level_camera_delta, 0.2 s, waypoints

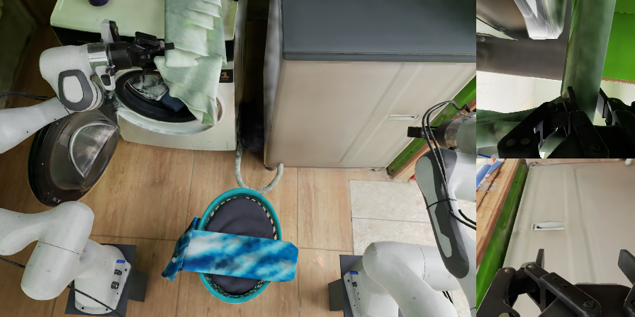R 521 882 474, 2 86 52, -100 -1 6, 88. L -197 808 702, 97 8 22, 6 -99 12, 28. Camera 1693, 0 91 41, 100 0 0

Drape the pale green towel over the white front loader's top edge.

L500500540504500501472
